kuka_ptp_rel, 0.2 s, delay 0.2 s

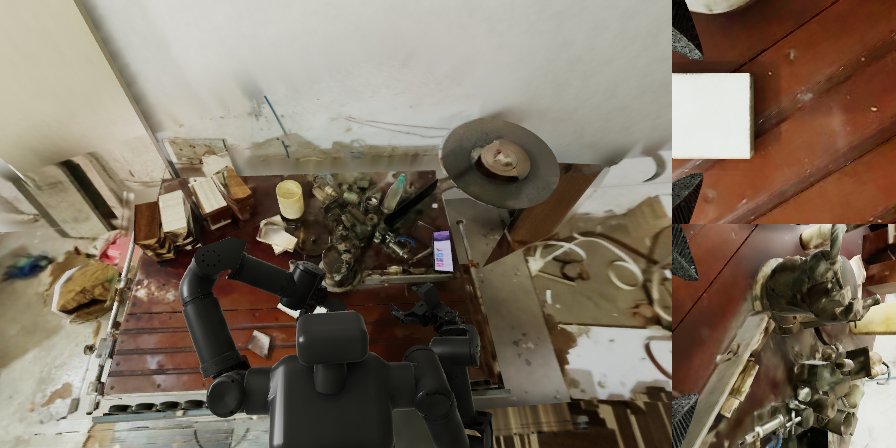R joints 32 -19 -28 -158 -3 64 53, 329 -249 112, 64 46 -61, 58 -82 0, 95. L joints 70 157 60 -130 49 58 -32, 306 55 33, 0 0 -100, -84 55 0, 95. Camera -121 -8 1339, 52 -2 -85, -4 -100 0

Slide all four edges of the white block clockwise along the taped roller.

R: PTP_REL {A1 0.02, A2 -0.07, A3 0.08, A4 -0.08, A5 0.08, A6 0.04, A7 -0.06}
L: PTP_REL {A1 1.00, A2 0.10, A3 -0.64, A4 0.44, A5 -0.80, A6 -0.21, A7 0.62}
